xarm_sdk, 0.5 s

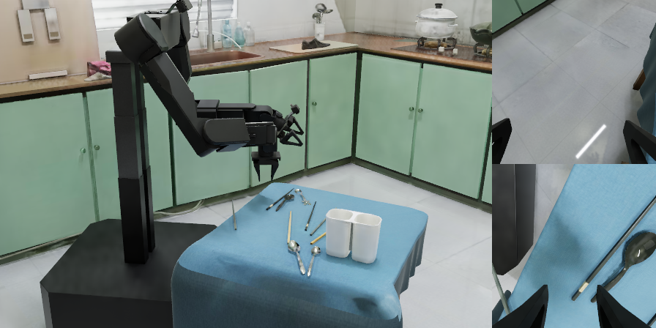R 492 -6 89, 0 1 -100, 99 16 0, 41. L 604 268 159, 82 9 -56, 0 -99 -15, 99. Base. Camera 671 -1955 856, -12 93 -34, 99 13 0
right.set_servo_cartesian([492.1, -6.5, 88.8, -180.0, -0.5, 99.3])
right.set_gripper_position(349)
left.set_servo_cartesian([604.0, 268.0, 159.0, -165.0, -54.6, -12.1])
left.set_gripper_position(840)
base.move(0.0, 0.0, 0.0)

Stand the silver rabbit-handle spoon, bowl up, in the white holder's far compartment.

right.set_servo_cartesian([492.1, -6.5, 88.7, -179.9, -0.3, 99.3])
right.set_gripper_position(346)
left.set_servo_cartesian([603.9, 267.8, 158.9, -165.0, -54.6, -12.1])
base.move(24.4, 1.3, 1.6)
